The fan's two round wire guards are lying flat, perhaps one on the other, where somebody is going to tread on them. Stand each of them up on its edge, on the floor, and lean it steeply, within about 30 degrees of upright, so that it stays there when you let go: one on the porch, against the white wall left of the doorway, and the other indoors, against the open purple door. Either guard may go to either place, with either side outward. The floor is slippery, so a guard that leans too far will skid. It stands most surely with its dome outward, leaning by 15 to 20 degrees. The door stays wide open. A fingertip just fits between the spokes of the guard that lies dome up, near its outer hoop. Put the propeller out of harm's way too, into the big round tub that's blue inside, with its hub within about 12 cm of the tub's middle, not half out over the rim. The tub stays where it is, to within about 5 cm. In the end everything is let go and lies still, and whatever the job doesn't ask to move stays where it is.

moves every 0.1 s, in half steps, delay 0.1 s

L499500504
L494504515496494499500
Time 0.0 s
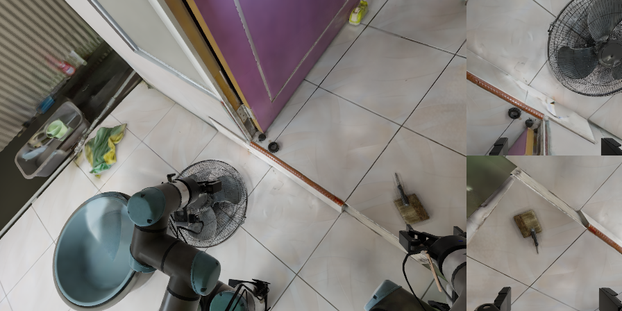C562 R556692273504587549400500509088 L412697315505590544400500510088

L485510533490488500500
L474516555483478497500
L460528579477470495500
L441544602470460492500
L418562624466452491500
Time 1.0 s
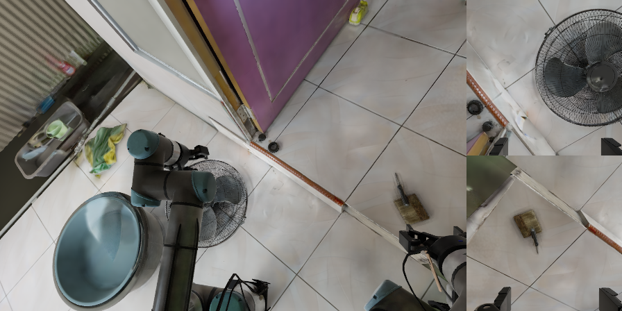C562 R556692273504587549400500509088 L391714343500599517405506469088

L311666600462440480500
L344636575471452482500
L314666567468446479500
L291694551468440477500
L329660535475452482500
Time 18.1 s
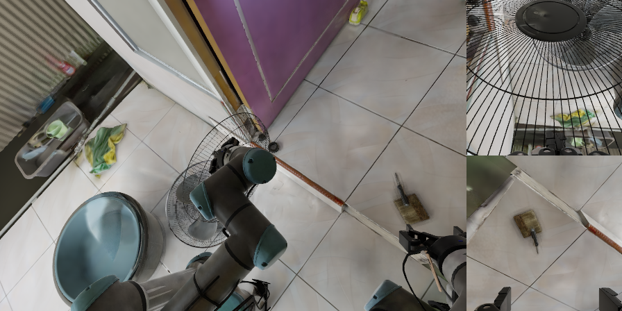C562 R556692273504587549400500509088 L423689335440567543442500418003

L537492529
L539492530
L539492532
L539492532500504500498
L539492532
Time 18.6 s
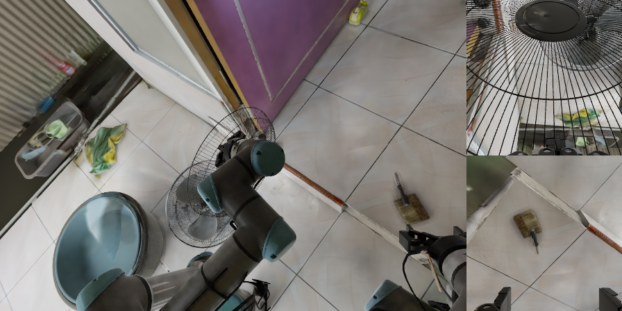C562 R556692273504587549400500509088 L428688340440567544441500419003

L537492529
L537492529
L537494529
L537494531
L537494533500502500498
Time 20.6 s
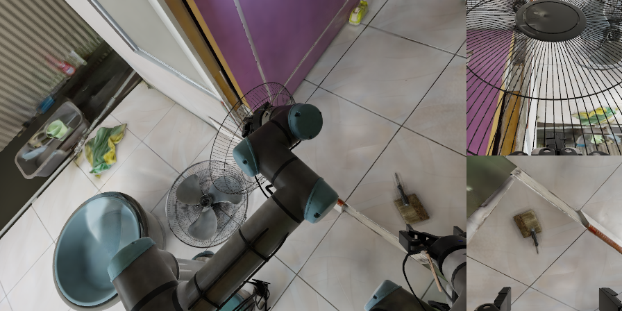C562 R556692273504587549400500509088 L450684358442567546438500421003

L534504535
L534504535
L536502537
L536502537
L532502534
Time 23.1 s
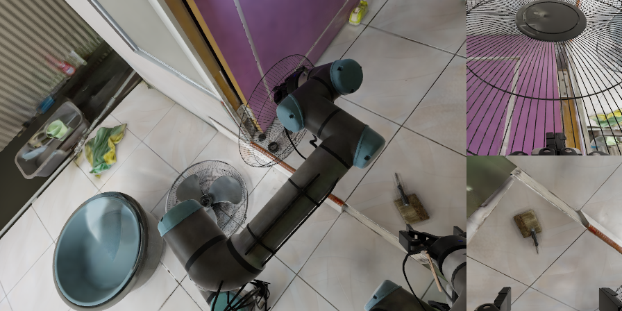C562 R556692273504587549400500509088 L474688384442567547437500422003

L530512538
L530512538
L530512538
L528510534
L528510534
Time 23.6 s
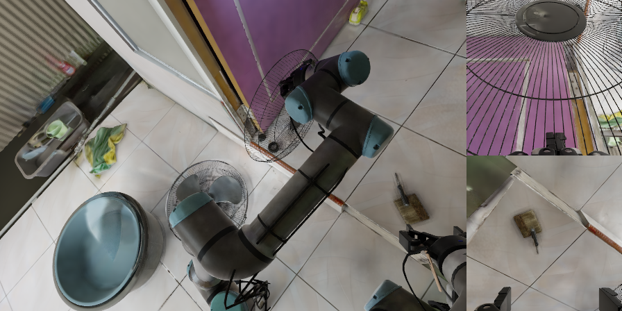C562 R556692273504587549400500509088 L479689390442567547437500422003

L528510534
L528510536
L530510538
L530512538
L528512538
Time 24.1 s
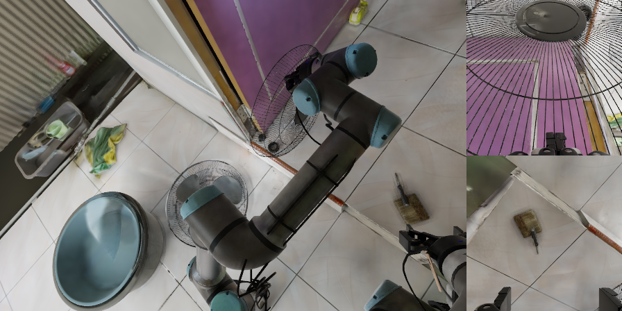C562 R556692273504587549400500509088 L483690395442567547437500422003

L523510531
L523510529
L520508527
L520508525
L518508524
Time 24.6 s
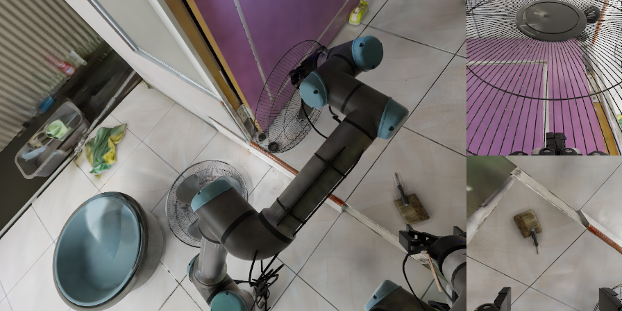C562 R556692273504587549400500509088 L487691399442567547437500422003

L518508522
L515508520
L513508520
L513506518
L511506517
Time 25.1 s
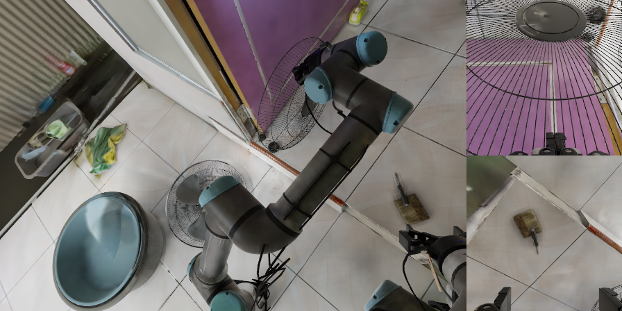C562 R556692273504587549400500509088 L490692402442567547437500422003

L508506513
L506506511
L505506509
L505506509
L505506509
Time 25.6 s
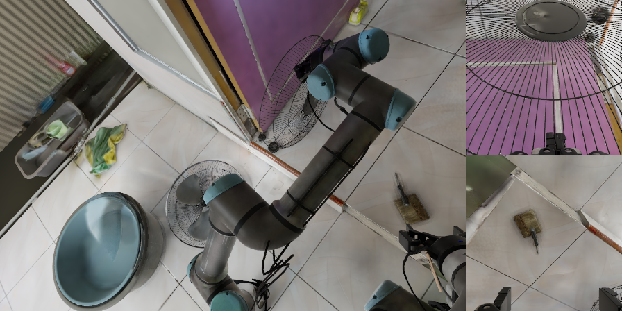C562 R556692273504587549400500509088 L491692404442567547437500422003

L505504509
L505504509
L505504509
L505504507
L505506507
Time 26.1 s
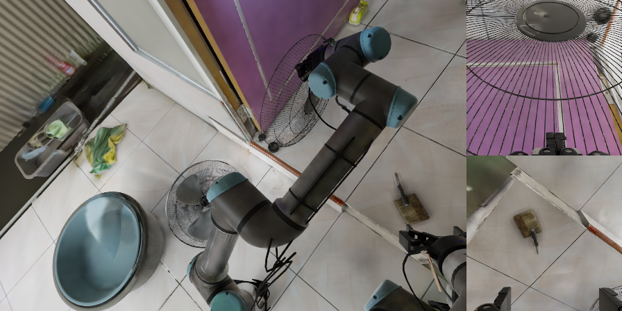C562 R556692273504587549400500509088 L492693405442567547437500422003

L505506507
L503506508
L503504508
L503504508
L503504508
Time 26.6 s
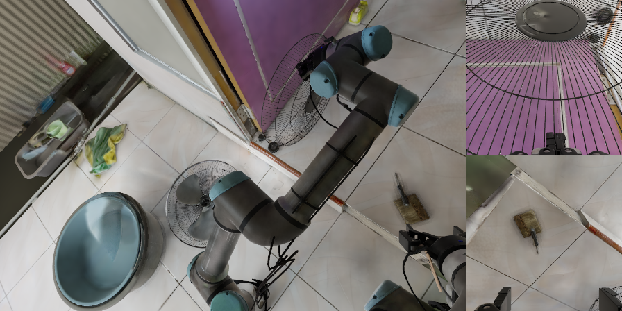C562 R556692273504587549400500509088 L493693406442567547437500422003

L505504507
L503504508
L503504506
L501504504
L500504502
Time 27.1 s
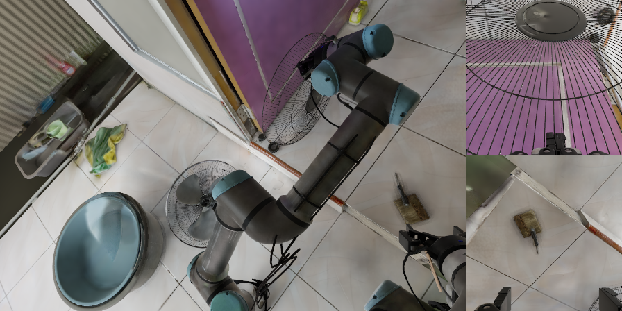C562 R556692273504587549400500509088 L493693407442567547437500422003

L498504502
L498504502
hold
hold
hold
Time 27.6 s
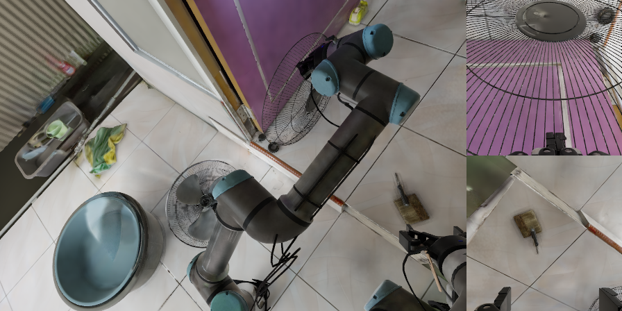C562 R556692273504587549400500509088 L493693407442567546437500422003

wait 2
L502502500
L502504500
L500506498
L500506498
L500506498
hold
L500502498
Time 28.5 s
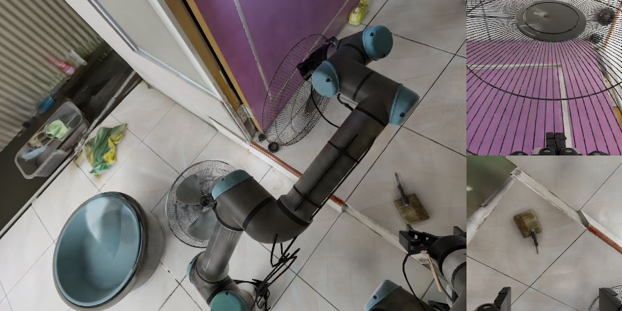C562 R556692273504587549400500509088 L493695407442567546437499422003

hold
L500502498
L500502498
L500504498
hold
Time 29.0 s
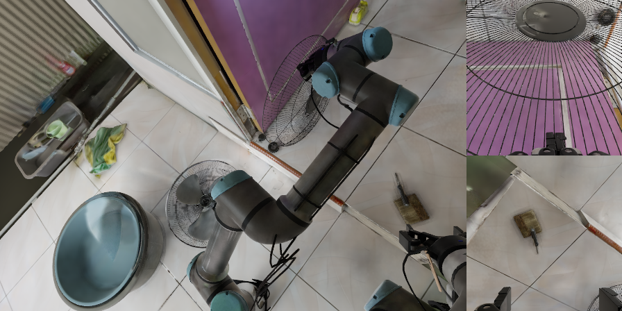C562 R556692273504587549400500509088 L493696407442567546437499422003

L500504498
hold
L500504498
L500500500
hold
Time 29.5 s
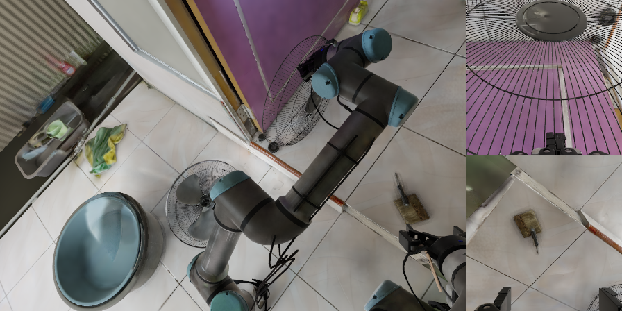C562 R556692273504587549400500509088 L493696407442567547437500422003

L500498500
hold
L500500500
hold
hold
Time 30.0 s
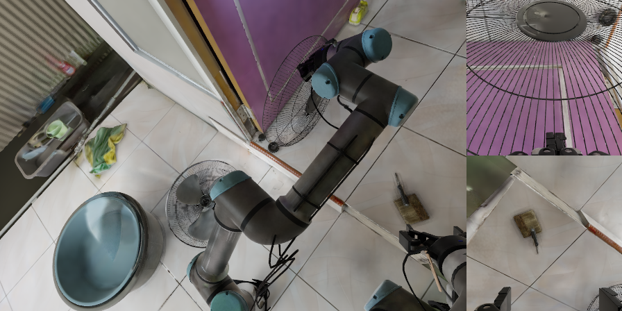C562 R556692273504587549400500509088 L493696407442567546437500422003

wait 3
L498502500
L496502503
L496502503
L495504505
L494504503
L494504503
L494504503
L494504503
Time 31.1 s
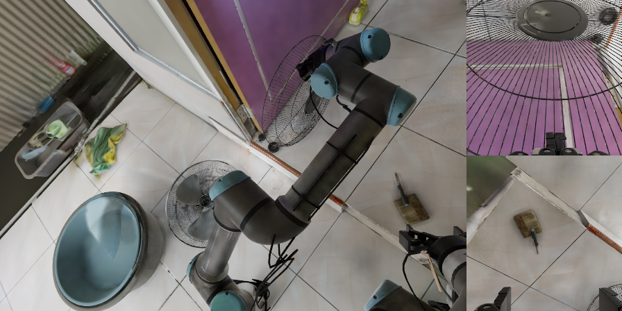C562 R556692273504587549400500509088 L492696408442567547437500422003

L494504503
L495504505
L495504505
L494504503
L496504503
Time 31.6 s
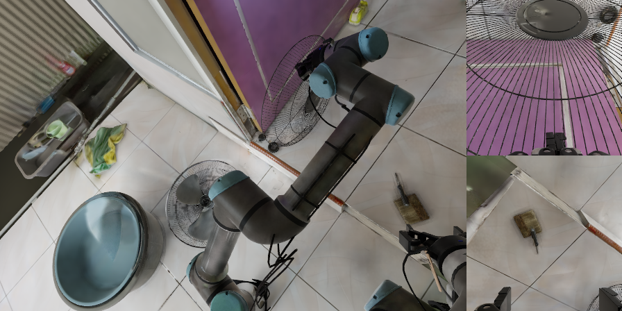C562 R556692273504587549400500509088 L492696409442567547437500422003

L498504502
L500504500
L500504500
L500504500
L500504500
L500504500
L500504500
L491504507
L482504515
L480504517
L473504522
L469504525
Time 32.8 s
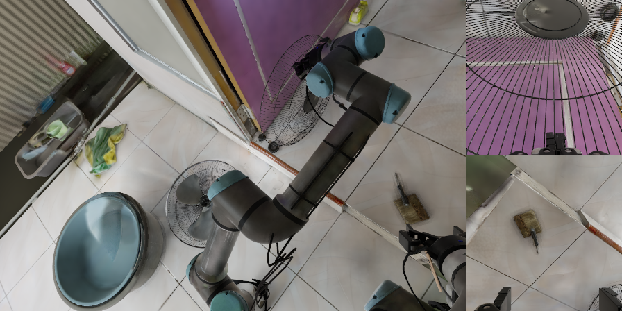C562 R556692273504587549400500509088 L489697410442567546437500422003

L469504525
L468506527
L468506527
L470506527
L470506527
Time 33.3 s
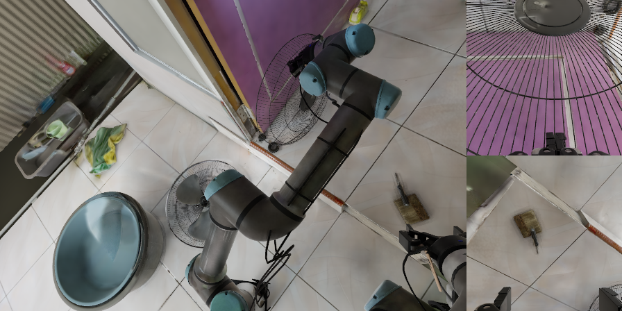C562 R556692273504587549400500509088 L485697414442567546437500422003

L471506525
L473506522
L478506518
L480506517
L482506515
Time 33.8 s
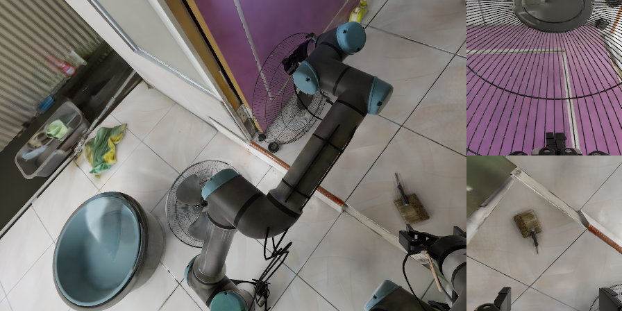C562 R556692273504587549400500509088 L481698417442567546437500422003

L482504515
L484504515
L486504512
L488504512
L488504512
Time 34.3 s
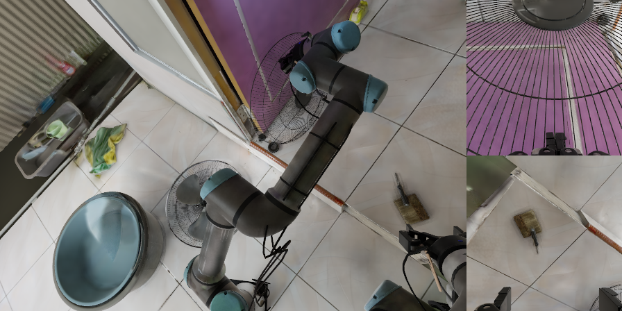C562 R556692273504587549400500509088 L478698419442567546437500422003

L489504510
L489502510
L489502510
L491502507
L491502507
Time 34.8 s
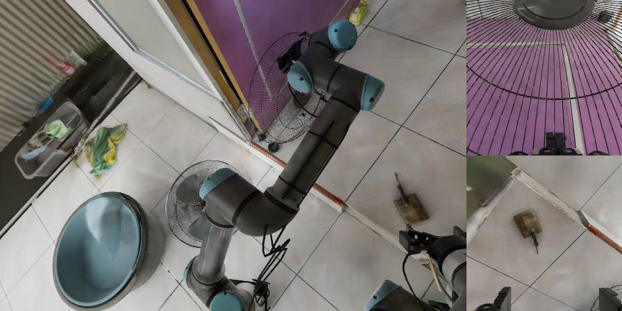C562 R556692273504587549400500509088 L477698421442567546437500422003

L495502505
L495502505
L495502505
L495502507
L495502507
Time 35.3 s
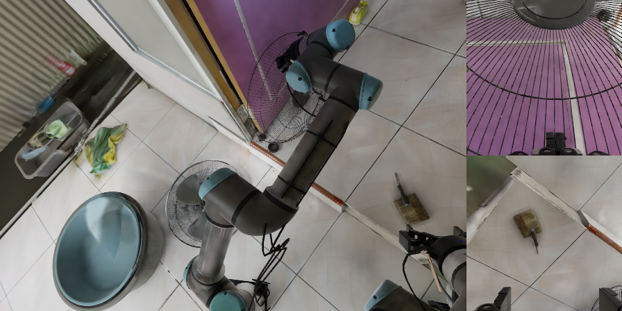C562 R556692273504587549400500509088 L476698421442567546437500422003

L495502507
L495502507
L495502505
L495502505
L495502505
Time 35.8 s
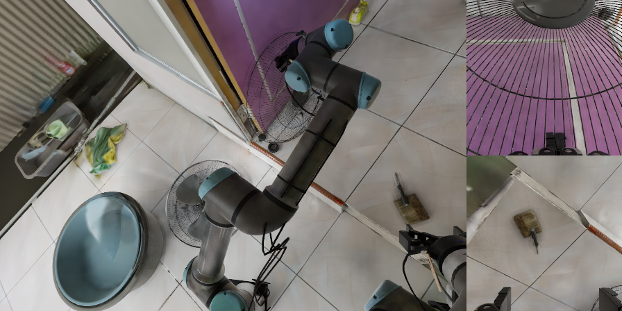C562 R556692273504587549400500509088 L475698422442567546437500422003

L495502505
L497502505
L496500503
hold
hold
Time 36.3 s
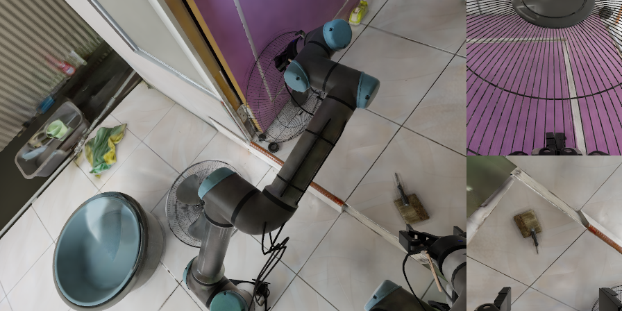C562 R556692273504587549400500509088 L474699423442567546437500422003

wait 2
L500500502
L499500504
L497502505
L495500505
L495500505
L495500505
L495500505
L495500505
L495500505
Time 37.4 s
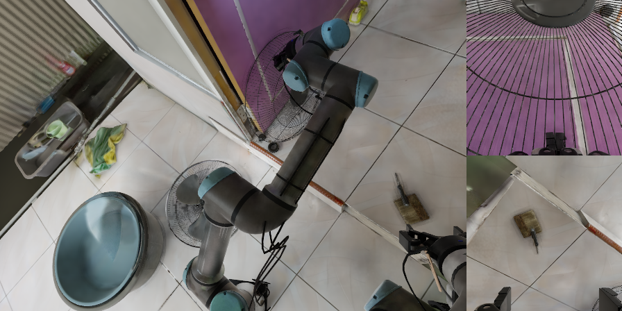C562 R556692273504587549400500509088 L473699424442567546437500422003

L494500503
L494500503
L500500500
hold
L502500498
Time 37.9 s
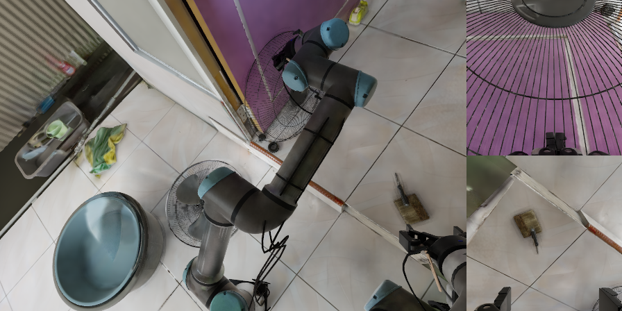C562 R556692273504587549400500509088 L473699424442567546437500422003

L502500498
L502500498
L502500498500500500514
L502500498500500500505
L502500498500500500505
L502500498500500500505
hold
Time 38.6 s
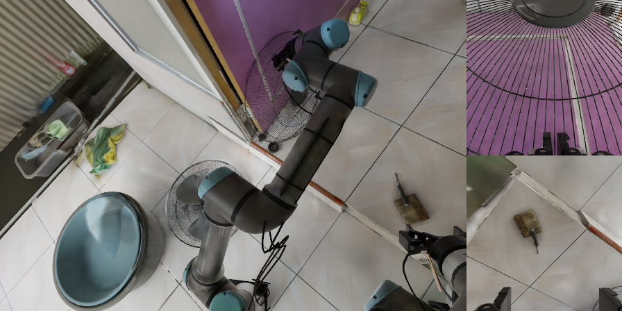C562 R556692273504587549400500509088 L473699424442567546437500422009

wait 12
L505494495
L509490493
L516480487
L524474482
L529468477
L532468475
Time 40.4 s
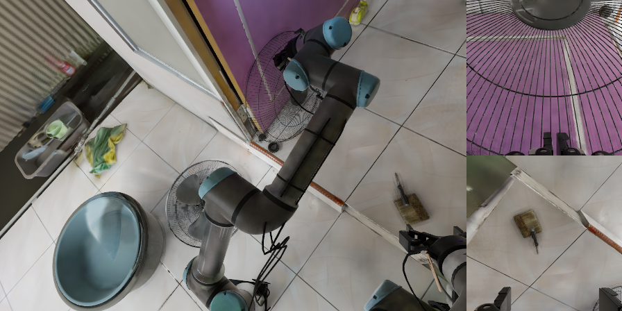C562 R556692273504587549400500509088 L475696422442567547437500422008

L534468474
L533468477
L518464471
L503460465
L478450449
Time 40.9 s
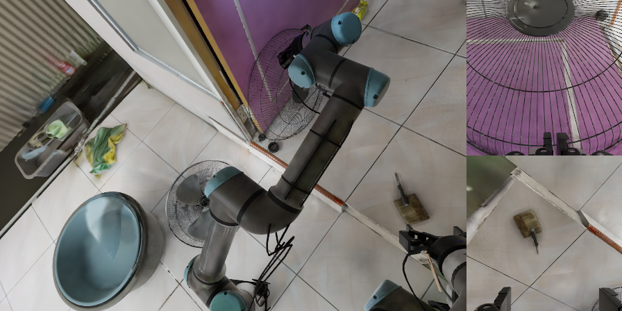C562 R556692273504587549400500509088 L479691418442567546437500422008

L457436434
L442430424
L434426417
L447442435
L463462455
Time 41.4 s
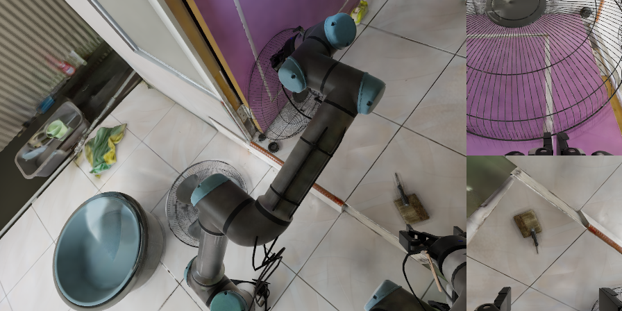C562 R556692273504587549400500509088 L472680408442567546437500422008

L480478473
L490490487
L497496492
hold
hold
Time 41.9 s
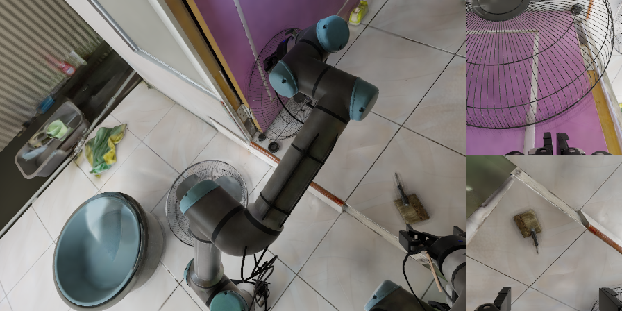C562 R556692273504587549400500509088 L469678405442567546437500422008

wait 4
L498500500
L491502491498500498500
L481506481493502497500
L466512465489504496500
L451518447485504494500
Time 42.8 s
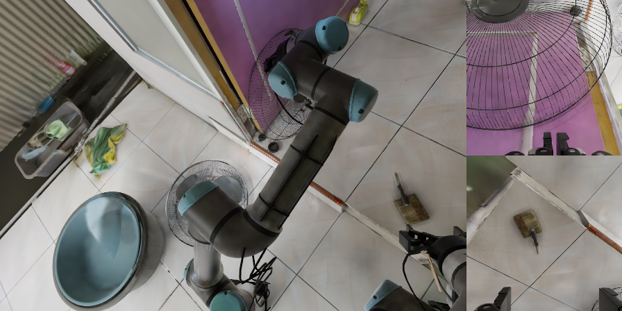C562 R556692273504587549400500509088 L468678403443568546437499422008

L436526429482506491500
L423534409480508489500
L412546392477510485500
L403558373475510484500
L397572358475512484500
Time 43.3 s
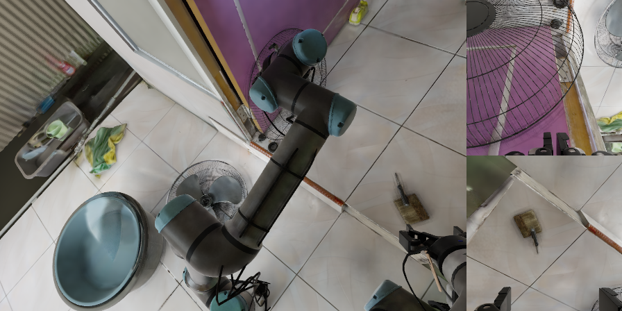C562 R556692273504587549400500509088 L458683391448575541434495425008

L393586345473514482500
L391598333475516482500
L390610325475516480500
L393620320477516479500
L397628320477518479500
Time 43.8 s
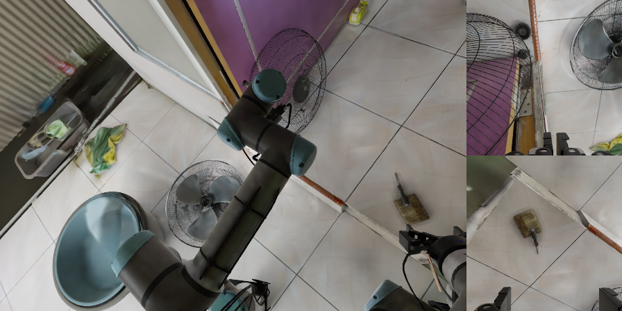C562 R556692273504587549400500509088 L441697366459585533428492431008

L403634323479518479500
L411634330481518481500
L420630340483516480500
L431622355485514484500
L444610375488512486500
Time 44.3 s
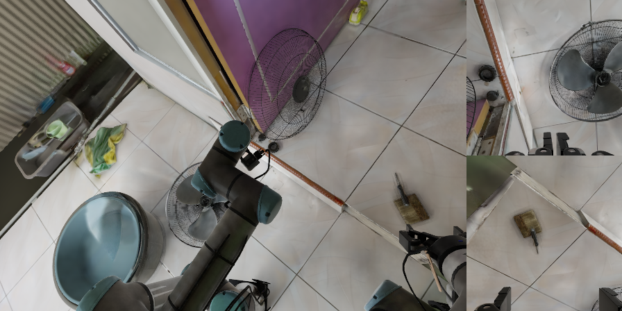C562 R556692273504587549400500509088 L428716341471592527421493438008

L456590398490510487500
L468568426493508491500
L478544453495506495500
L488526474
L494514487
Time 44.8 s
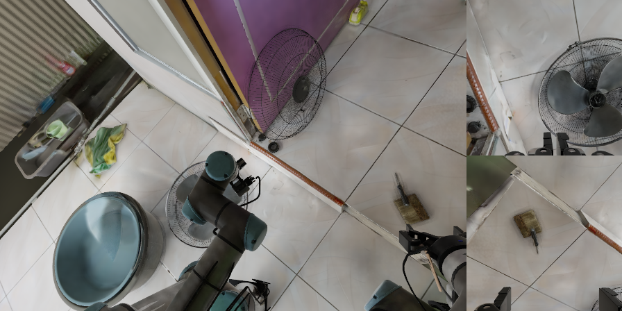C562 R556692273504587549400500509088 L423727328477594524418495442008

L497506492
L497504496
hold
hold
hold
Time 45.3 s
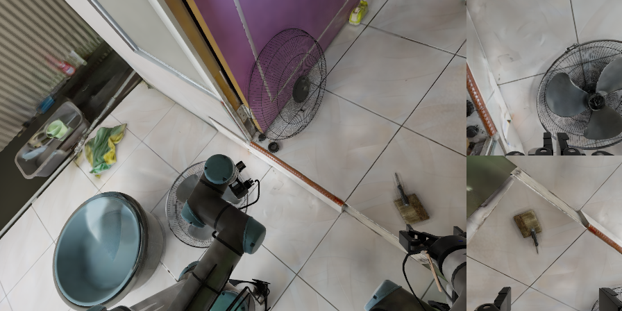C562 R556692273504587549400500509088 L422728327477594524418495443008

L497506507
L485524519496500501500
L465554534490502500500
L439594552482504499500
L407632567477508495500
L372670575472510492500
L337702572470512489500
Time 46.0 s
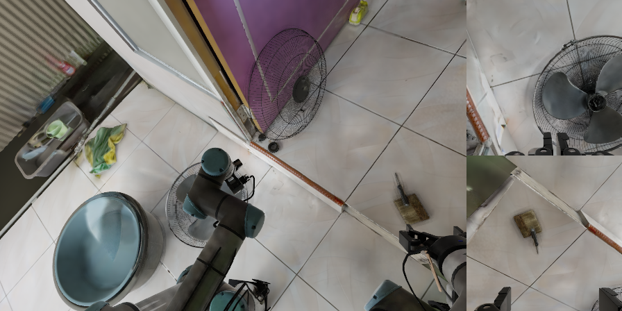C562 R556692273504587549400500509088 L414740334479596517417491445008

L364666552476510490500
L342682539478510487500
L323698520479512483500
L356658510484510486500
L337676493485510484500
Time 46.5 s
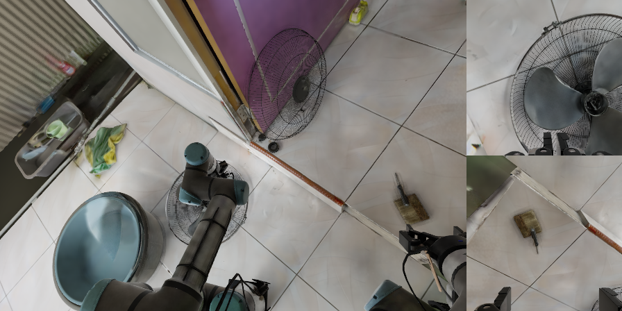C562 R556692273504587549400500509088 L390768342486599506413490451008

L330684474487510482500
L364648473492508485500
L360654459493508483500
L369646450495508483500
L378636446496508485500
